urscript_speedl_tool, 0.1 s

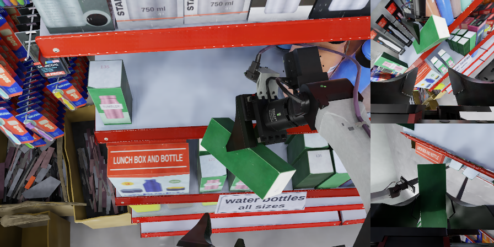R 114 762 268, -64 76 10, 75 59 31, 58. L 72 754 88, 45 12 88, 73 51 -44, 86. Camera 884, 0 93 38, 100 0 0

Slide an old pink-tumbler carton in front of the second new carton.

speedl(in_tool([-0.039, 0.027, 0.025, -0.05, -0.14, 0.70]), a=5) # right
rq_move(190) # right
speedl(in_tool([0.001, -0.005, 0.056, 0.05, -0.03, -0.02]), a=5) # left
rq_move(1) # left
